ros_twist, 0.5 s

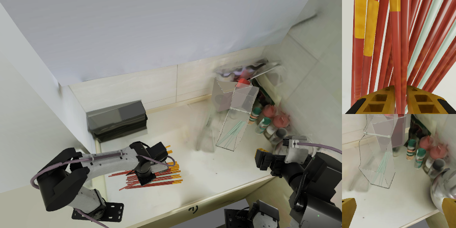R 175 -325 280, 84 0 -54, -1 -100 -1, 94. L 143 131 20, -1 1 -100, -87 -50 0, 10. Camera -98 12 875, 56 3 -83, 6 -100 0

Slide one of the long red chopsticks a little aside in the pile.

right_twist: {linear: {x: 0.000, y: 0.000, z: 0.000}, angular: {x: 0.00, y: 0.00, z: 0.00}}
right_gripper: {position: 0.094}
left_twist: {linear: {x: 0.029, y: 0.000, z: 0.020}, angular: {x: -0.04, y: -0.07, z: -0.38}}
left_gripper: {position: 0.000}
